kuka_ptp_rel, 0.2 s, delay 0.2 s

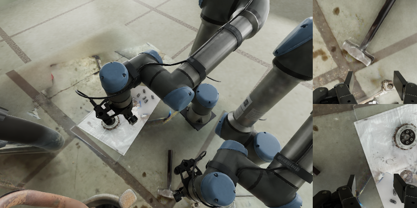R joints -86 -77 -115 -78 84 -2, 394 -297 330, 0 -10 -100, 9 -99 10, 57. L joints -78 -75 -137 -54 82 112, 366 73 204, 9 -12 -99, -98 19 -11, 60. Camera 472 21 941, -32 -41 -86, -79 61 0

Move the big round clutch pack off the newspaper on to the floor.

R: PTP_REL {A1 -5.56, A2 -6.37, A3 1.03, A4 5.16, A5 0.92, A6 -6.10}
R: GRIP(57.6)
L: PTP_REL {A1 -4.16, A2 -9.53, A3 -0.13, A4 8.44, A5 2.21, A6 5.71}
L: GRIP(60.4)
